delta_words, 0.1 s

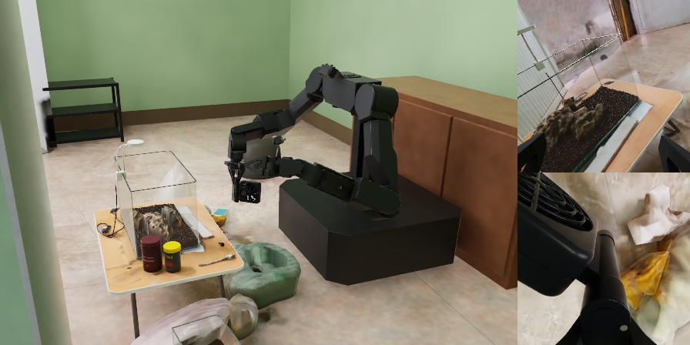R -106 816 2117, -5 98 -18, -96 -10 -27, 21. L -21 562 1611, -94 7 35, 35 36 87, 84. Camera 800, 0 34 94, 100 0 0

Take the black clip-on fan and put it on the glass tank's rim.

R right 1 up 23 near 25 tipnear 6 ccw 4 close 21 L left 1 down 6 tipnear 2 cw 3 close 7
